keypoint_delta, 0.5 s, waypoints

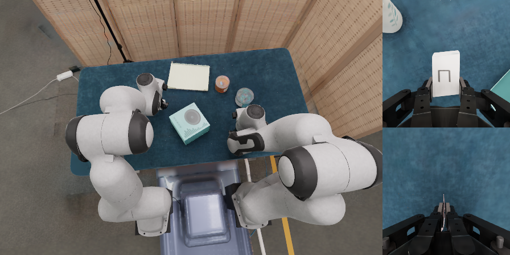R 241 1074 329, -1 100 0, 99 1 10, 3. L -195 1077 507, 2 100 8, 95 0 -32, 34. Camera 1146, -1 94 33, 100 1 0

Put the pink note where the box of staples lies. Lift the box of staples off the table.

R487459507507500502498499499 L481493493469500509535500491
